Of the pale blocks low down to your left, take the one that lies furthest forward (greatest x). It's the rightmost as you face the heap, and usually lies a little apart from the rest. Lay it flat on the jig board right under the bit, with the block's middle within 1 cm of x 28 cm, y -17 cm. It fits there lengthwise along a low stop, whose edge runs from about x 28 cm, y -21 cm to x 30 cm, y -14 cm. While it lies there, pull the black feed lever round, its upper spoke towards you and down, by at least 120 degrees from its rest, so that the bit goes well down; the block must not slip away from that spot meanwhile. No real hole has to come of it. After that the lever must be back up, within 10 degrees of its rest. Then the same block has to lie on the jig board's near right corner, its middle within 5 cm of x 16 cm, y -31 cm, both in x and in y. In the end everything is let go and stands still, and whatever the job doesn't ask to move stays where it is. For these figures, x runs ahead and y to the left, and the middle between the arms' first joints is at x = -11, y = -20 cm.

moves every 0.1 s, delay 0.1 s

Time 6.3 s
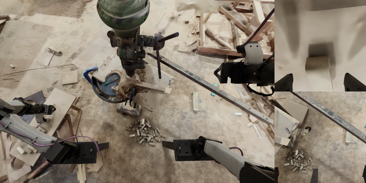C569 R589605309499587550600500502090 L343734301506597525401504511056

L496508499
L495506499499500503500
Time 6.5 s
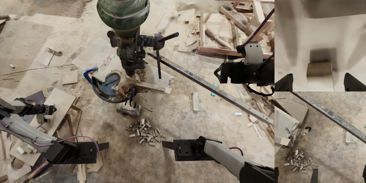C569 R589605309499587550600500502090 L344735301507597524401504510056

L495504500499500503500
L495502499499500503500
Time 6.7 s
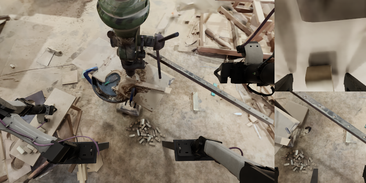C569 R589605309499587550600500502090 L344736301506597524401504511056

L495500499499500503500
L495500499499500503500
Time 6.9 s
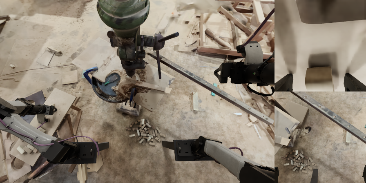C569 R589605309499587550600500502090 L344736301506597524401504511056

L496500499499500503500
L496500499499500503500
L497500499
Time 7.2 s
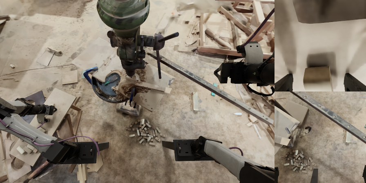C569 R589605309499587550600500502090 L343736301505597524401503510056

hold
hold
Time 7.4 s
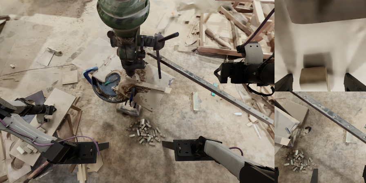C569 R589605309499587550600500502090 L342736301504597524401501510056

hold
L503500499
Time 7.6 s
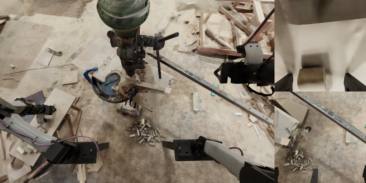C569 R589605309499587550600500502090 L342736301503597524401501510056

L503500499
hold
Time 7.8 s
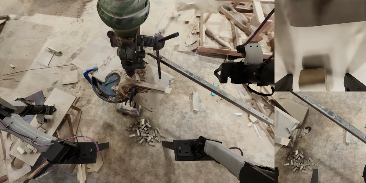C569 R589605309499587550600500502090 L342736301503597524401501510056

hold
hold
L500498499500500500486
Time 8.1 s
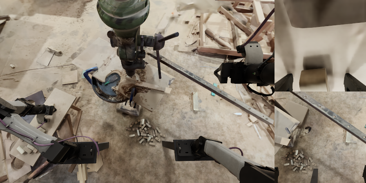C569 R589605309499587550600500502090 L342736301503597524401501510056

L500496497500500500486
L501496497500500499460
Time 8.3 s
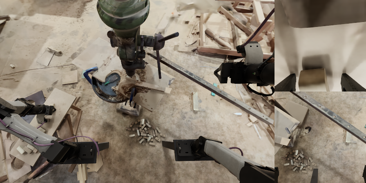C569 R589605309499587550600500502090 L342736301503597524401500510046

L502496497500500499460
L502496497499500499474
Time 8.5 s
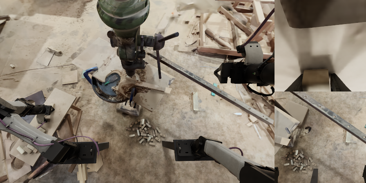C569 R589605309499587550600500502090 L342736301503597524401500510024

L501496498499500499478
L500496499500500499478
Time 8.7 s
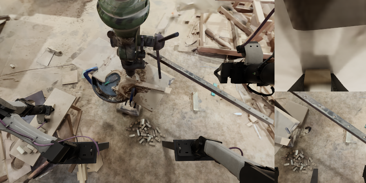C569 R589605309499587550600500502090 L342736301503597524401500510022

L500496499500500499478
R496498501501502504500 L500488499
R493495502502503508500 L501479499
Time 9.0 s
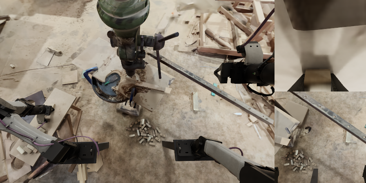C569 R589605309499587550600500502090 L343736300503597524401501510022

R487491503503505515500 L506466500500504499490
R482487504505507520500 L506454505502507501490
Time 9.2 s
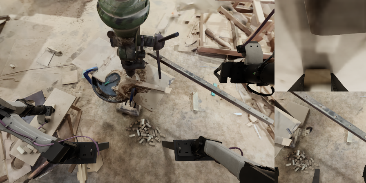C569 R588604310496586550600504500090 L346734298506597522401504510022

R484488504504506518500 L501459509503507503490
R483485504505506518494 L509462511503511503490
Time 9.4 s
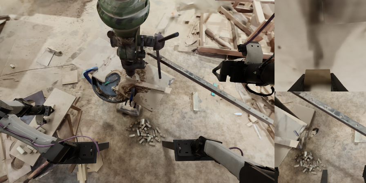C569 R586604310492586551599511498090 L346729298506597522401504512022

R483484505505505518494 L519467511503514501490
R483482505505506518500 L529467510503517500490
